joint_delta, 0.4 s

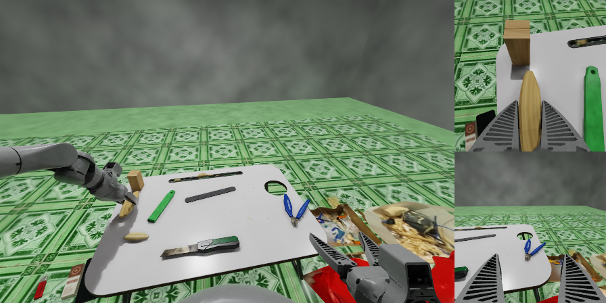R joints -128 3 8 -164 4 -16 5, 341 -262 196, 94 -1 -34, 0 -100 3, 119. L joints -41 68 115 -78 -105 38 9, 629 458 38, 47 -1 -88, 0 -100 1, 45. Base. Camera 37 27 634, 87 0 -50, -1 -100 0

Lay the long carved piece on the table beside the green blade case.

R500500500500500500500499 L510495502510503490492494 B500500500
